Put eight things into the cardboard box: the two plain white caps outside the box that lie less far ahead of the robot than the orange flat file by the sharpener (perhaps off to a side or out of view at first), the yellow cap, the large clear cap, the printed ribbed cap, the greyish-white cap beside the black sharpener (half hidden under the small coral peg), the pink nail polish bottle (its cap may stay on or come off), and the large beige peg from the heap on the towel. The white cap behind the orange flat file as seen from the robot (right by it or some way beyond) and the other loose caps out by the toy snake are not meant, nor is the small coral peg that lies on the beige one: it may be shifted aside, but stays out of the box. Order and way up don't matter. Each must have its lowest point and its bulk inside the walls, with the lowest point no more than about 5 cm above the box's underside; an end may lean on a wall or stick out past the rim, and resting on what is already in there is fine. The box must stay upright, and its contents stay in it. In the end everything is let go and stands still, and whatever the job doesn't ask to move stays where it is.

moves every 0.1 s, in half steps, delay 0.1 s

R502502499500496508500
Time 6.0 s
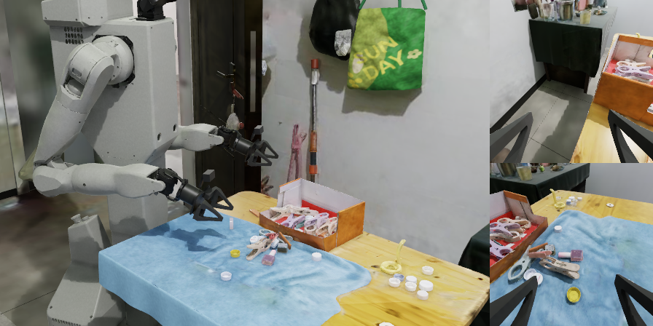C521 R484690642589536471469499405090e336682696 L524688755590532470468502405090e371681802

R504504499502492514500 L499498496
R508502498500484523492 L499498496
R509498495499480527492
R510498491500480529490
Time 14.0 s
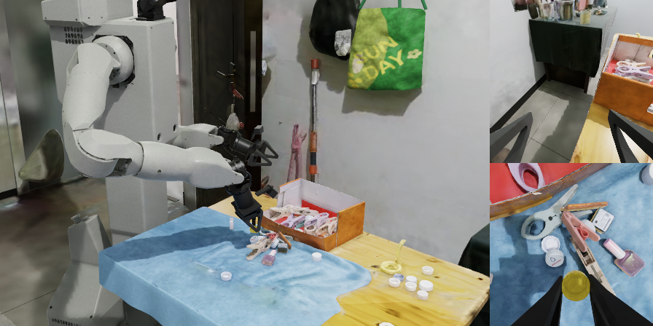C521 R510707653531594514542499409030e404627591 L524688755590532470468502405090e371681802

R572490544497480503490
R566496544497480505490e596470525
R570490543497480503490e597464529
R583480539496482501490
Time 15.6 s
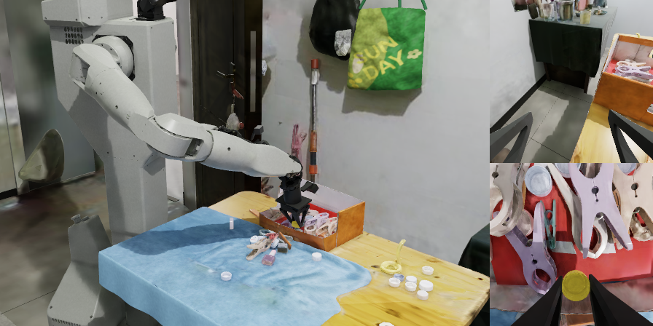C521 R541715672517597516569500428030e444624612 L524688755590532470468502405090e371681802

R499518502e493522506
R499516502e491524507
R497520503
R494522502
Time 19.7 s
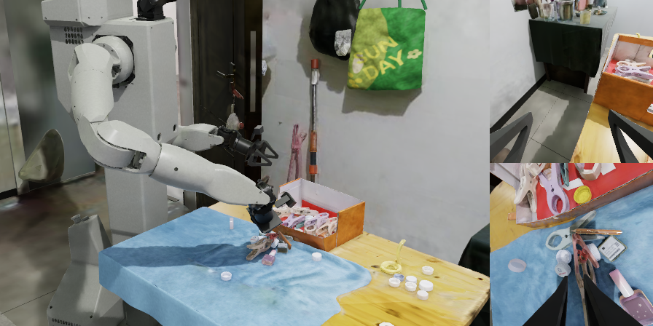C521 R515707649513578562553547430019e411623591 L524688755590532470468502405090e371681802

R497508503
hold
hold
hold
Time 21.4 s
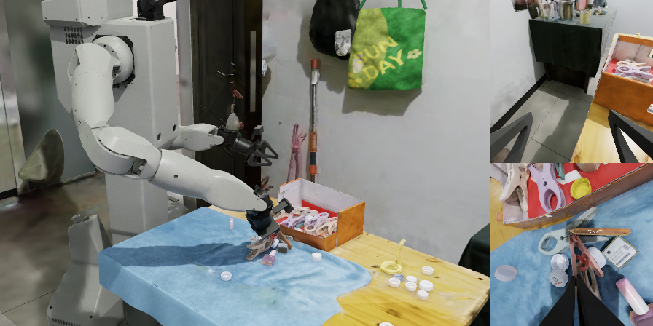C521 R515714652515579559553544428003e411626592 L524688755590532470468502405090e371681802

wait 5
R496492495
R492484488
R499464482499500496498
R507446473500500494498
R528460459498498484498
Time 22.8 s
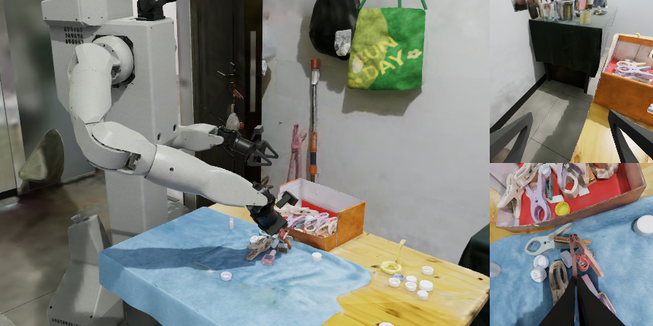C521 R524707638531576556563527428003e408624590 L524688755590532470468502405090e371681802

R542518457496496472498e501526512
R525512477498498484498e501522510
R513528488500500492498
R510538491500498492498
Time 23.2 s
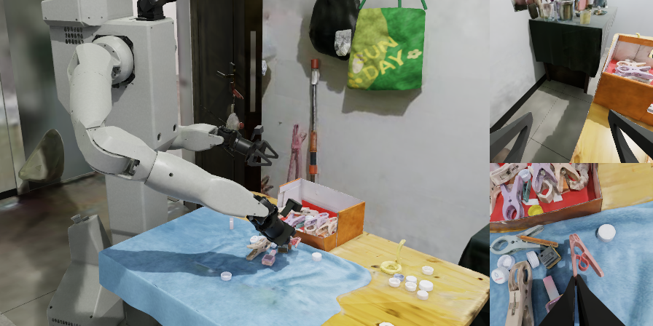C521 R530710631541573555568516428003e409627592 L524688755590532470468502405090e371681802

R516540489500498492498
R505526496
R502520501
R499520504
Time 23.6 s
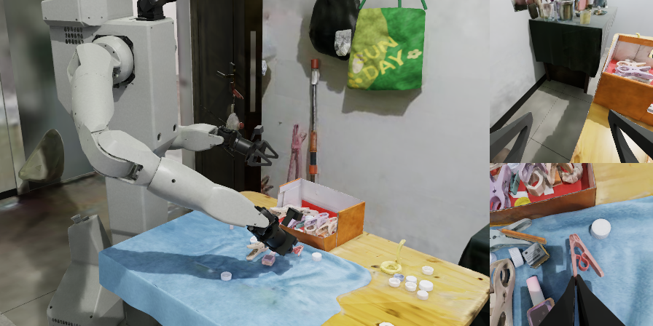C521 R532716629544572554569513428003e411630594 L524688755590532470468502405090e371681802

R502520506
R498522507
R498520507
R497518505
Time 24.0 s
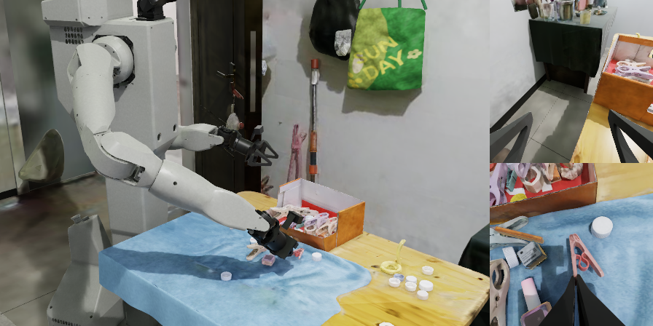C521 R533719629544572554569512428003e412631595 L524688755590532470468502405090e371681802

R499518504
R499516502
R497510505502498501515
R498504507502498501515
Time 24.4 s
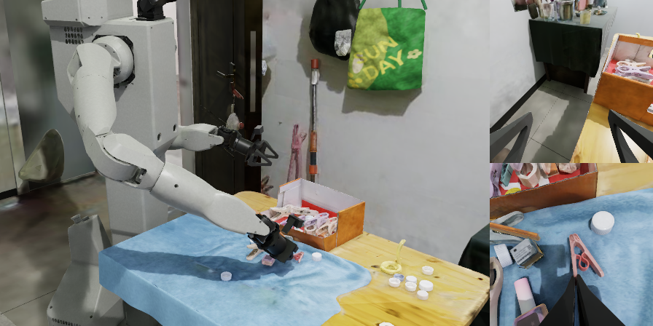C521 R532722629543571555569513429005e412632596 L524688755590532470468502405090e371681802

R499502504502500499512
hold
R499500504
hold
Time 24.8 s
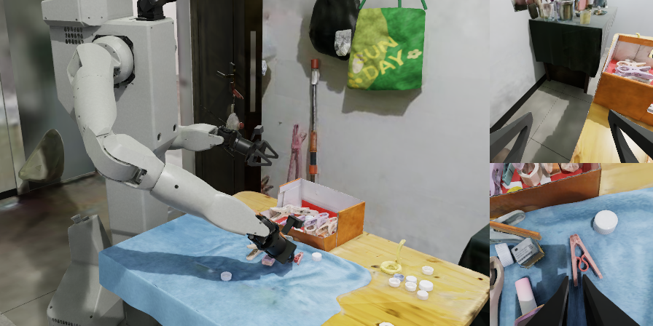C521 R532722630543571555569513429016e413632596 L524688755590532470468502405090e371681802

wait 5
R500484500
R500466500
R491446505
R487428499498500501500
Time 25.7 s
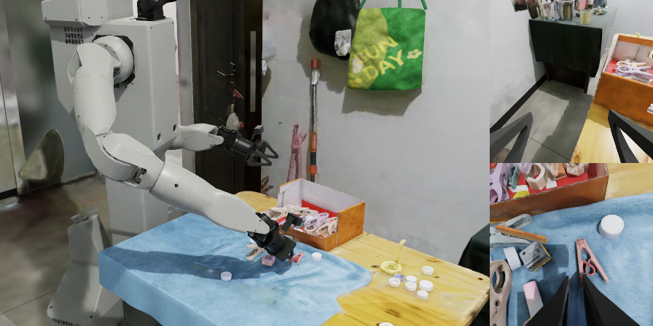C521 R531718633542571556570514430016e411630594 L524688755590532470468502405090e371681802

R470436504483496507507
R456452512470494512507
R446462531470490512510
R443470534472490512507e475478484
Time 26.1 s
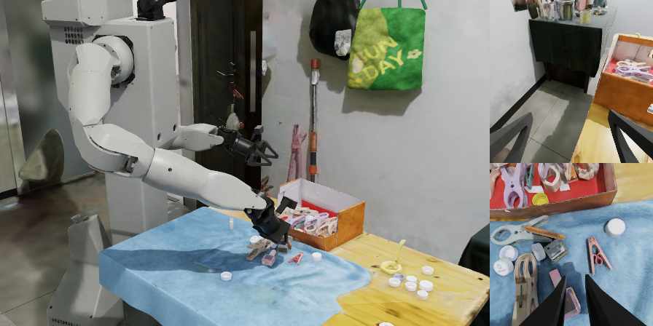C521 R524708635535582546571508430025e406623590 L524688755590532470468502405090e371681802

R443478533473490514510e480486489
R448484529477492513507
R462486519481494507500
R472496512485496504505
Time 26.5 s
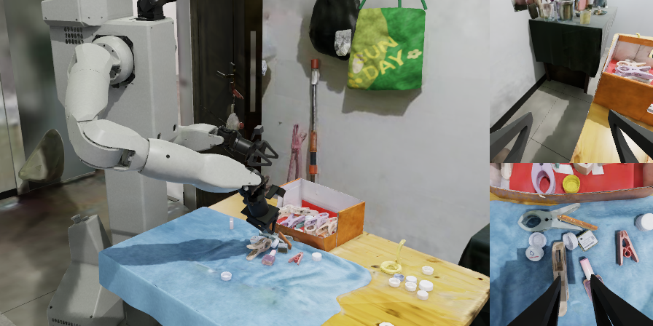C521 R514705643525591534575504434034e404621588 L524688755590532470468502405090e371681802

R477504508487498504500
R479510508489498505500
R481508507493498504500
R489504505
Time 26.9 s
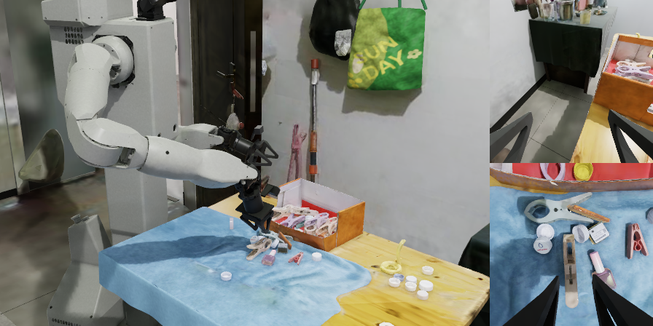C521 R509706644522594527576501435038e404620588 L524688755590532470468502405090e371681802

R496506501
R499512498
R499516496
R499518496
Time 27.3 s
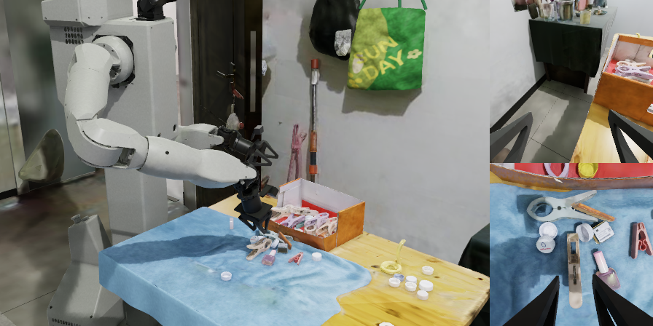C521 R509707644522594527576501435038e404620588 L524688755590532470468502405090e371681802

R499514498
R500508500
hold
hold
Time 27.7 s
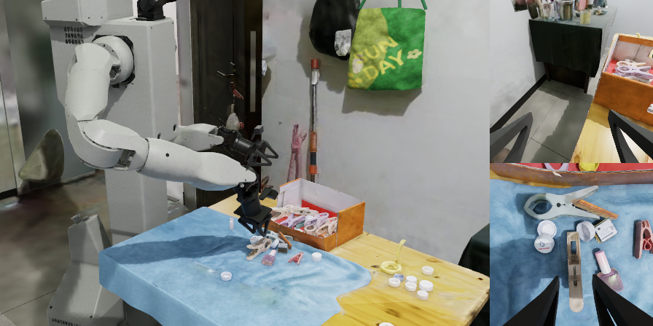C521 R509709644522594527576501435038e404621588 L524688755590532470468502405090e371681802

hold
R500512500498498501500
R501522502498494501500
R501530504
R501528504
R499524502500498500500
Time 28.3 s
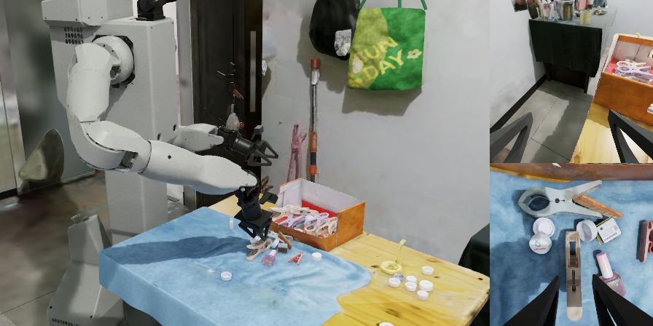C521 R509714644521594526578500437038e405622589 L524688755590532470468502405090e371681802

R499518502
R499514502e498516507
R502514499e496518507
R496518501
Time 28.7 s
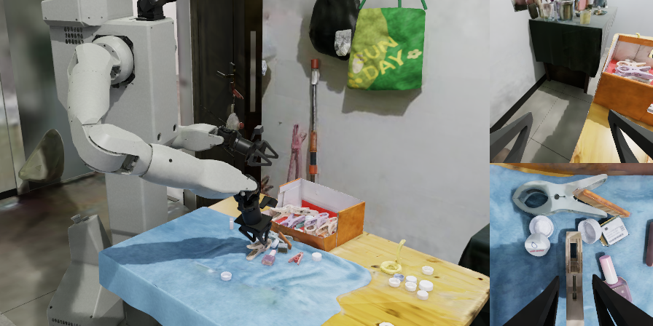C521 R510716644522594526578499437038e406625590 L524688755590532470468502405090e371681802

R494520502
R499516502
R501510502
R501504502500498500470
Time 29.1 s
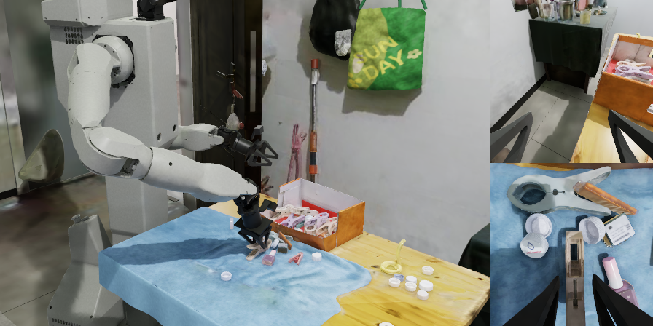C521 R509720644521594526578500437038e405626591 L524688755590532470468502405090e371681802

R500500500500500500470
R502498499500500500482
R500498500501500502490
R500498500500500500490
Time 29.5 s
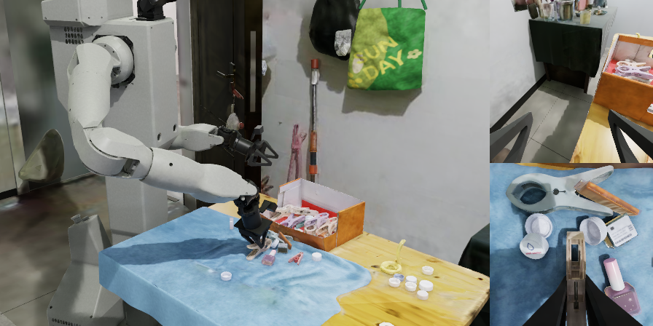C521 R509720644521594526578500438019e406626591 L524688755590532470468502405090e371681802

R500500500500500500490
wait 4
R500482500
R500466500
R500444500
R503428495
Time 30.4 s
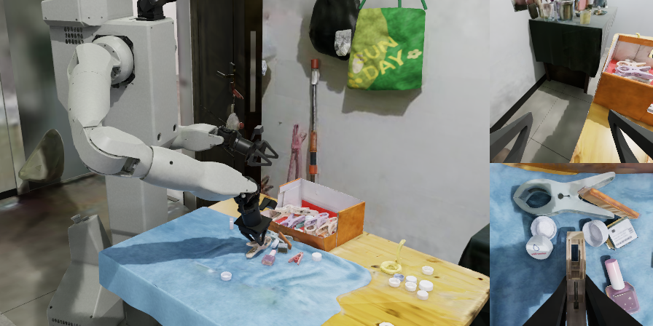C521 R508716646520594527579501438019e406625590 L524688755590532470468502405090e371681802

R513426501
R522430511
R534452532
R543470550
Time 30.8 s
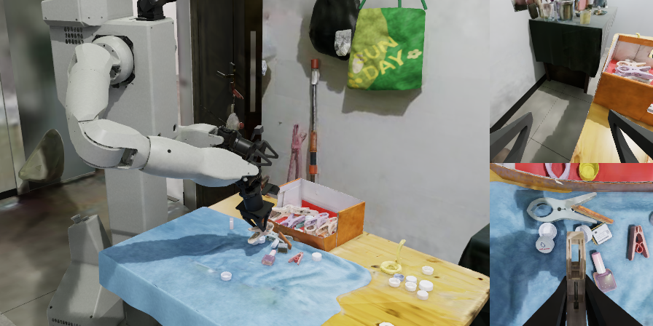C521 R512703646521594525578500437019e407621589 L524688755590532470468502405090e371681802

R549488563
R549496565502500499490
R551500558
R551500556
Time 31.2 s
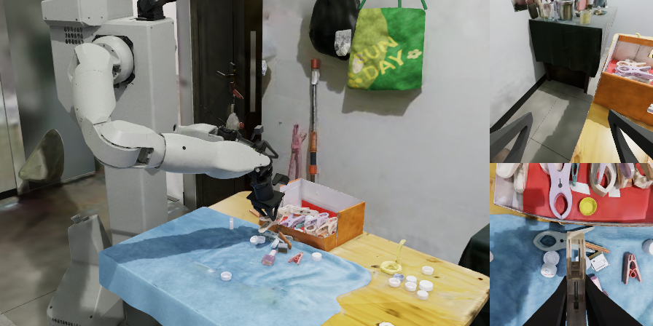C521 R521701658521594526578500437019e417623594 L524688755590532470468502405090e371681802

R550500559e563504532
R550498561502502499490e563500534
R555492557
R557492557
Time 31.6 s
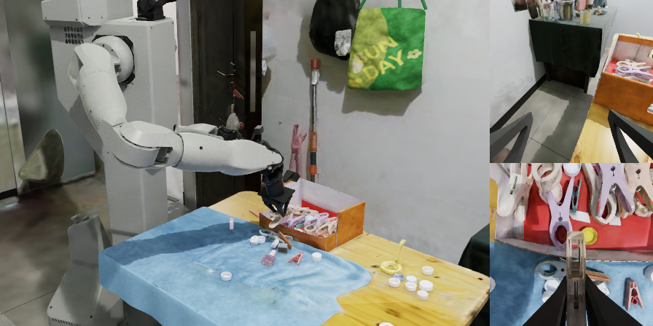C521 R530702668521594527577501436019e428626600 L524688755590532470468502405090e371681802

R553496558
R550498561
R550496561e560496544
R551496558500502500490e560490546
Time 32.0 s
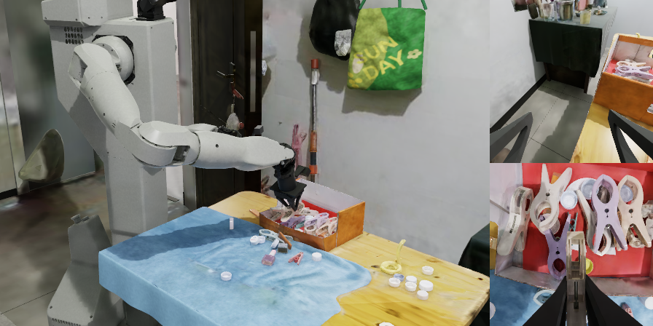C521 R539702679521594527577501436019e438627608 L524688755590532470468502405090e371681802

R555492557
R555494557
R532498539
R523514531
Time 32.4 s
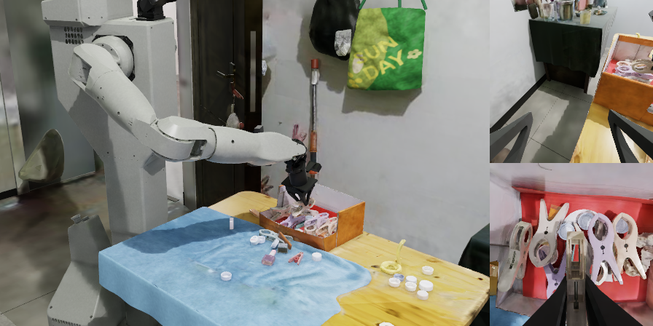C521 R549702689521594526577501436019e448627617 L524688755590532470468502405090e371681802

R521524523
R524528518e525500528
R511520516e517494516
R503516512
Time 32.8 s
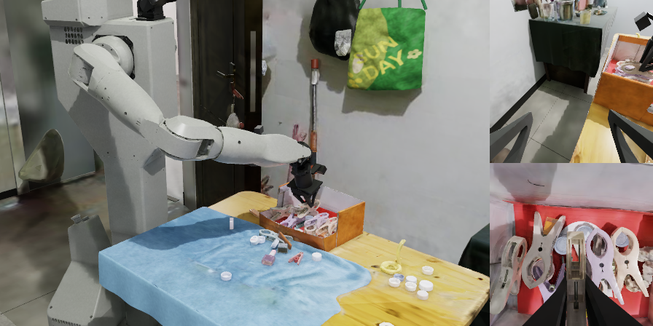C521 R551708691520595525576501435019e451628621 L524688755590532470468502405090e371681802

R507510504
R506516500
R504518499
R501518504
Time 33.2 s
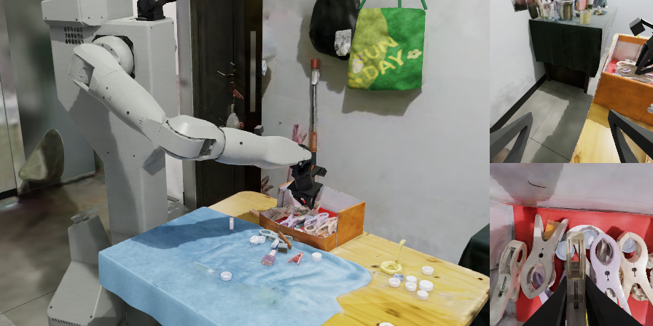C521 R552709692521594526576501435019e452628623 L524688755590532470468502405090e371681802

R499518504
R501518502
R500516500
R500510500499500498514
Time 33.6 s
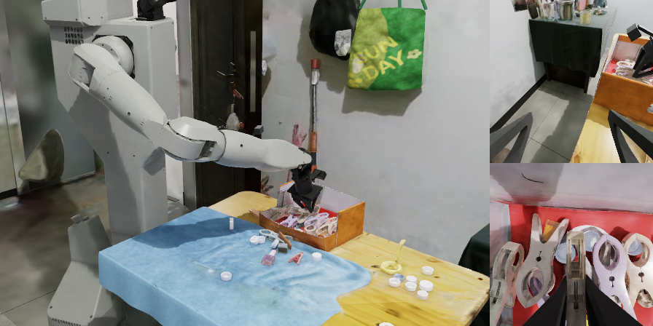C521 R552712692521594526576501435019e452630624 L524688755590532470468502405090e371681802

R501504502499500498512
R501502502500500500510
hold
hold
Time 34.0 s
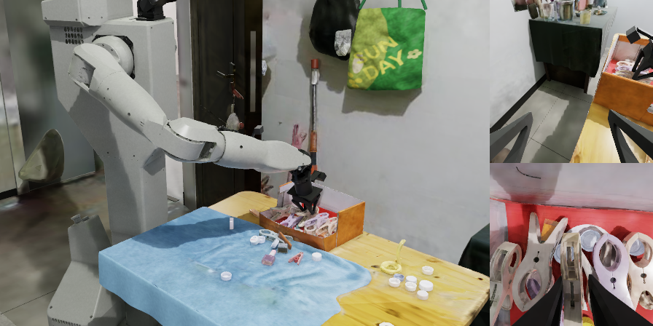C521 R552713693522594526576501435030e452630624 L524688755590532470468502405090e371681802

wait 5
R499484498
R499466498
R491452484
R488440470499496498500
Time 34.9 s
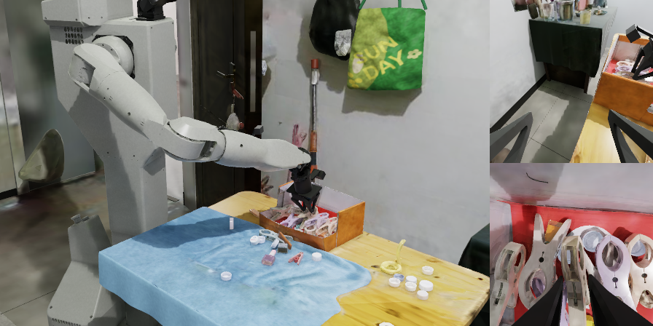C521 R551709694521594526577501436030e452628622 L524688755590532470468502405089e371681802

R480460441498494501500
R473482426498492501500
R468498422498492499507
R460506424498492501507
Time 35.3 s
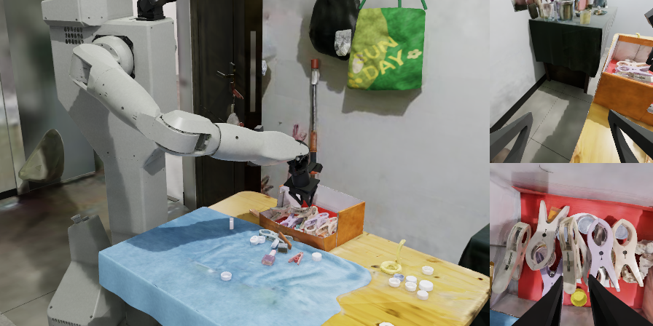C521 R547704683520594527580500441032e448622614 L524688755590532470468502405089e371681802

R462504432500492500507
R467500432500492500500e454502461
R466498431498490501505e450508462
R464504429500492500500
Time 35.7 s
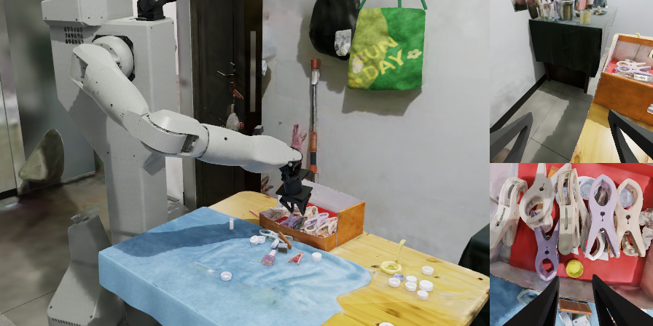C521 R541703670519594527585499447040e440620606 L524688755590532470468502405089e371681802

R454514432499492502500
R456510431499492502500
R462502432498492501505e448506469
R468496430499492498505e446512471
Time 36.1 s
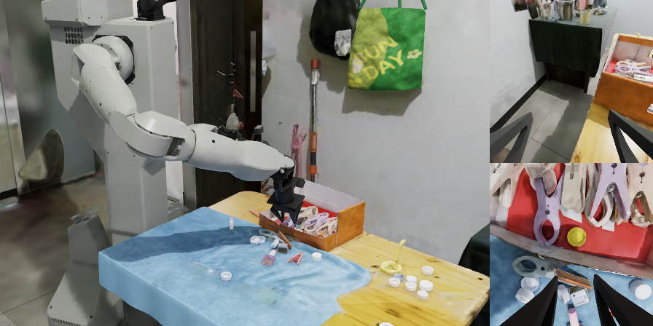C521 R532706658515595527588500453043e431619600 L524688755590532470468502405089e371681802

R462506432500492500506
R450518433499490504500
R457512433499490502505e450506477
R465500433500492500500e449510479
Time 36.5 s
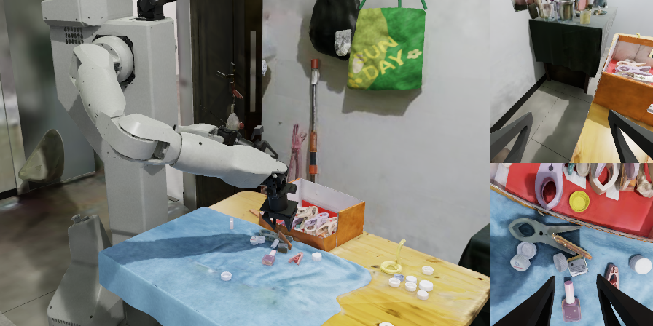C521 R525707646512595528592500460049e423620595 L524688755590532470468502405089e371681802

R465504435500494500505
R454516440499492504500
R469510457499494502500
R483510467e476512494
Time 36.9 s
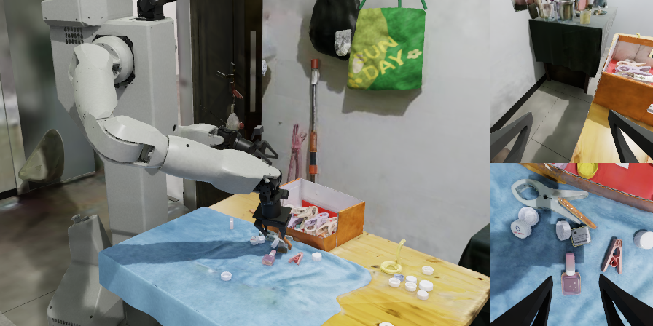C521 R519708635510595529593501464054e416620592 L524688755590532470468502405089e371681802

R487516475500498500500e479518498
R482524480
R476526482501496504500
R486516485
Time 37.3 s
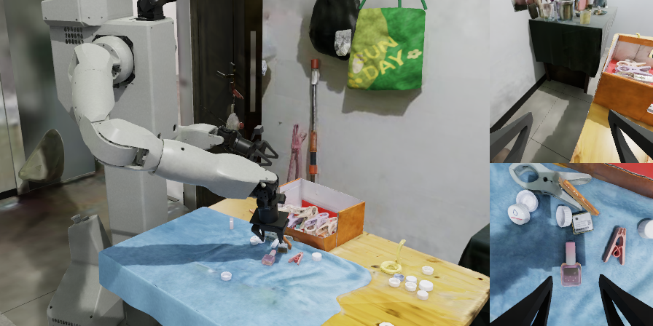C521 R517711633510595530594501467054e413622591 L524688755590532470468502405089e371681802

R494512485
R498512492
R499514498
R499516498
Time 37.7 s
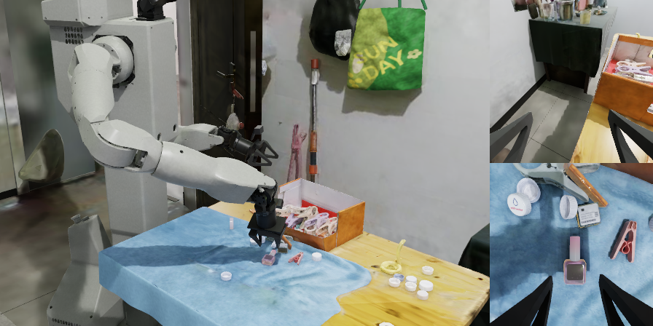C521 R516713630509595529594501467054e412622591 L524688755590532470468502405089e371681802

R498512499
R501506502e495512504
Re495510504
R497504503
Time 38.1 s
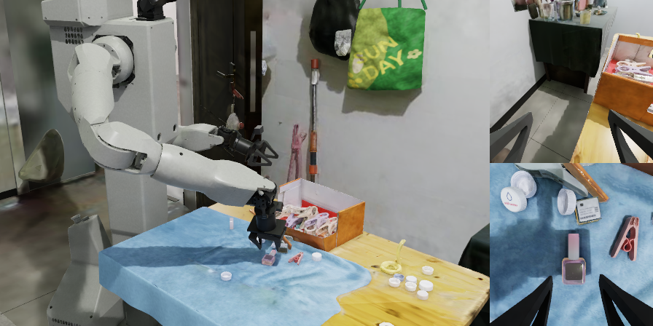C521 R517714630510595529594500466054e412624592 L524688755590532470468502405089e371681802

R494504502
hold
hold
hold
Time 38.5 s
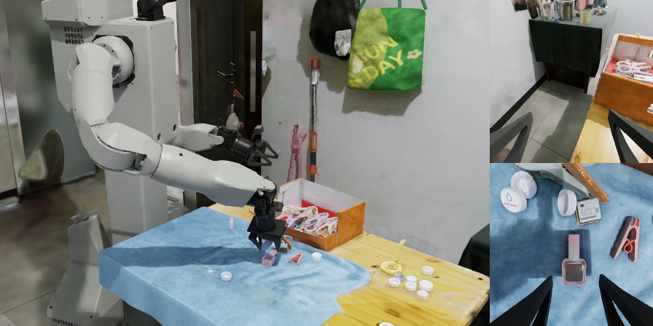C521 R516714630510595529594500467054e412625592 L524688755590532470468502405089e371681802

hold
R499508498
R498518499500502500500
R498528499
R499530502
R501524504500502500500
R499516504
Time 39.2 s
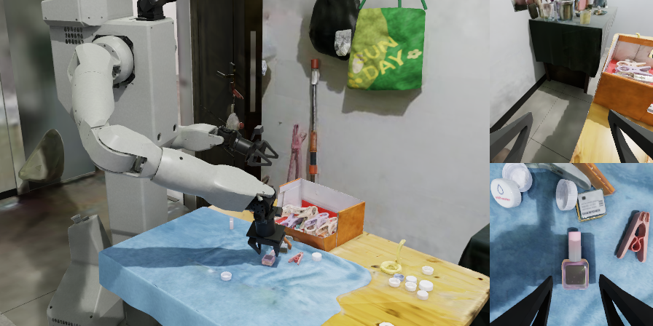C521 R516719629510595529594501465054e412626593 L524688755590532470468502405089e371681802

R499516502
R501516502
R501518502
R501518504
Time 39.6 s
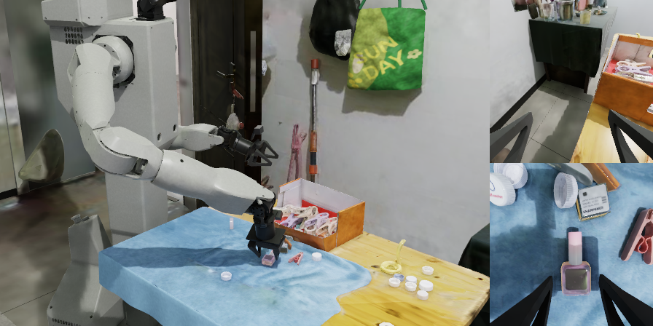C521 R516722629510595529594501465054e412627593 L524688755590532470468502405089e371681802

R501516504
R501510502499500498466
R501504502499500498466
R500502500500500500479
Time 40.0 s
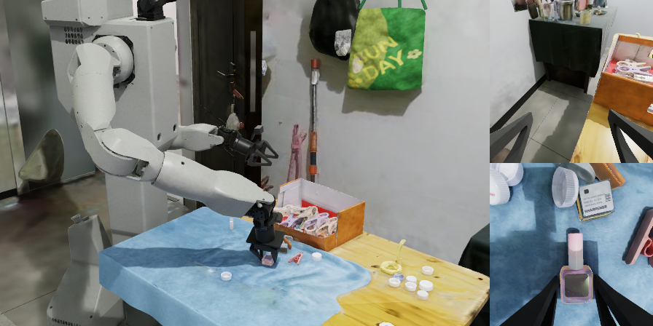C521 R516724629510595528594500465034e413628594 L524688755590532470468502405089e371681802

R500502500500500500487
R501500502500500500487
R501500502500500500487
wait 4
R500484500
R500466500
R500444500
R505426495
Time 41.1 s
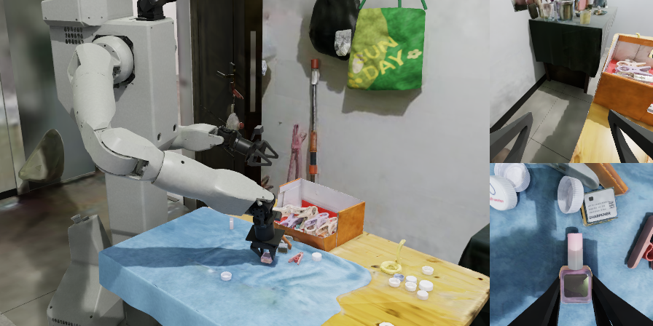C521 R515720632509595529594502466033e412626593 L524688755590532470468502405089e371681802

R519420495
R530424504499504498490
R546448523499512498490
R556470538498516501490
